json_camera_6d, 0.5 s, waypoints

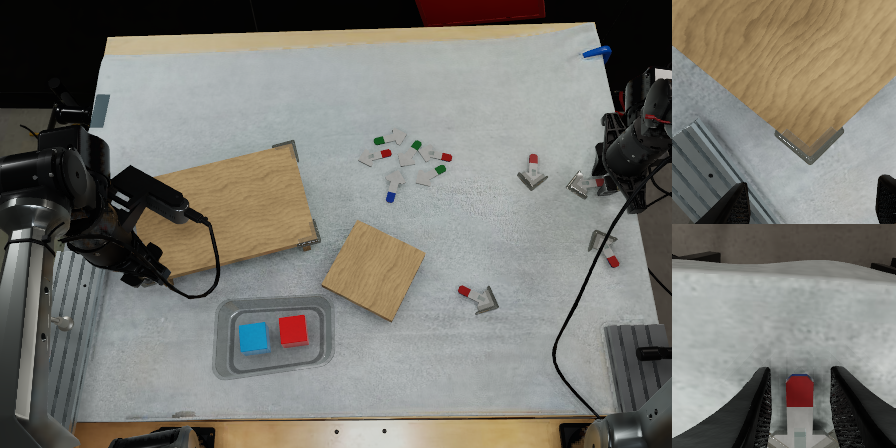R 423 -68 897, 2 35 94, 9 93 -35, 29. L -266 49 735, 1 36 93, 87 46 -19, 59. Camera 837, -2 -36 -93
{"right": {"position": [0.423, -0.068, 0.897], "rotation": [0.996, -0.092, 0.015, 0.091, 0.932, -0.350], "gripper": 0.029}, "left": {"position": [-0.266, 0.049, 0.735], "rotation": [0.498, -0.812, 0.302, 0.867, 0.461, -0.190], "gripper": 0.059}}

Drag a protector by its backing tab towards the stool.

{"right": {"position": [0.423, -0.068, 0.897], "rotation": [0.996, -0.091, 0.014, 0.090, 0.933, -0.349], "gripper": 0.025}, "left": {"position": [-0.263, 0.050, 0.735], "rotation": [0.503, -0.812, 0.295, 0.864, 0.463, -0.198], "gripper": 0.060}}
